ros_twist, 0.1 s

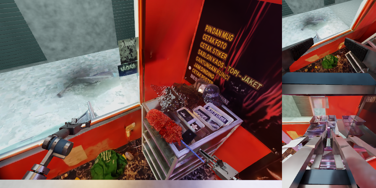R 420 -405 118, 81 42 -41, 45 -89 -1, 8. L 579 402 255, 75 2 -66, 1 -100 -2, 92. Base. Camera 50 -2 1038, 71 1 -70, 0 -100 -1

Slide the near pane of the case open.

right_twist: {linear: {x: 0.023, y: -0.043, z: 0.000}, angular: {x: -0.02, y: 0.00, z: -0.02}}
right_gripper: {position: 0.000}
left_twist: {linear: {x: 0.000, y: 0.000, z: 0.000}, angular: {x: 0.00, y: 0.00, z: 0.00}}
left_gripper: {position: 0.092}
cmd_vel: {linear: {x: 0.000, y: 0.000}, angular: {z: 0.00}}
